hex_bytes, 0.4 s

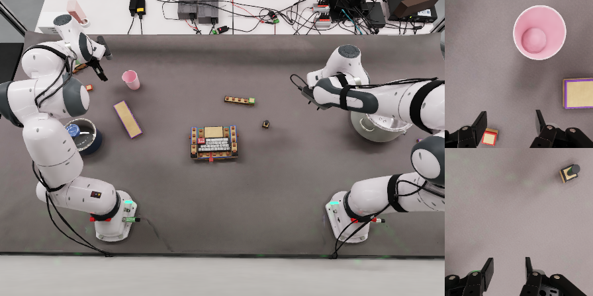R 408 1041 587, 0 100 0, -74 0 68, 44. L -610 1086 788, -2 100 2, 50 2 -87, 65. Camera 1214, -1 94 34, 100 1 0

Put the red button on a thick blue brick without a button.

8008008008008008008266086F68CB7E37FB8DF44C
